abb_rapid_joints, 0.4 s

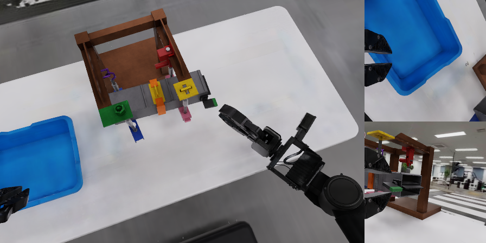R joints 19 -18 -4 -100 -93 28 15, 447 -182 159, 87 50 -7, 1 -14 -99, 32. L joints -50 89 -68 -115 72 41 -8, 406 370 167, 38 -26 -89, -57 -83 0, 15. Camera 227 17 817, 33 -11 -94, -32 -95 0
T_ROB_R: MoveAbsJ [19.1,-18.4,-3.8,-100.0,-93.1,27.8,15.5], vmax, fine, tool0;
T_ROB_R: g_MoveTo 31.6;
T_ROB_L: MoveAbsJ [-49.9,89.0,-67.6,-115.4,71.7,41.5,-8.2], vmax, fine, tool0;
T_ROB_L: g_MoveTo 14.9;

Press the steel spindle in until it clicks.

T_ROB_R: MoveAbsJ [15.0,-16.6,-0.6,-87.7,-102.1,30.1,25.5], vmax, fine, tool0;
T_ROB_R: g_MoveTo 30.4;
T_ROB_L: g_MoveTo 15.1;
